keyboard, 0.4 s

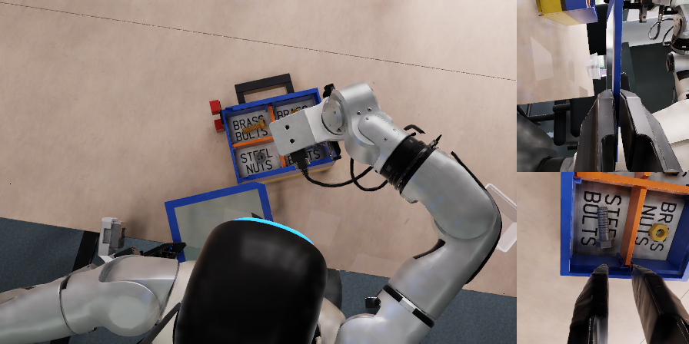R 95 818 215, -15 99 7, -34 -11 93, 17. L -121 838 38, 91 -2 42, 3 -99 -11, 4. Camera 920, 0 98 18, 100 0 0

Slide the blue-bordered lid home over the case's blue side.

R> d22 w16 i4 e2 j14 x1 L> a33 r1 w44 k1 e2 l2 x4
